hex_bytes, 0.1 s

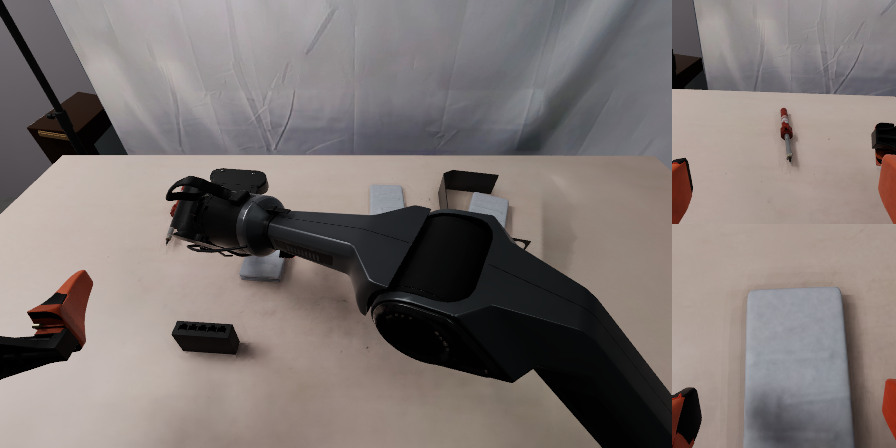R -133 429 390, 4 83 56, 100 1 -9, 100. L -318 291 198, -6 14 99, 100 -3 6, 100. Camera 493, 0 71 71, 100 0 0

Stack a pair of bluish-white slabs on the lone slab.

807806805800800800000800800800800800800000
